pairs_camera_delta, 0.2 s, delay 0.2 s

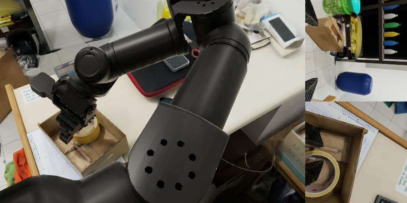R -247 101 766, -29 43 85, 53 -67 52, 29. L -683 78 735, -35 -54 77, 93 -29 23, 95. Camera 723, 0 -62 -79

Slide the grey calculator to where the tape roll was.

R: position x=-5 y=-47 z=-41 rotation rx=-0.1 ry=-0.2 rz=-0.5 grip=+40
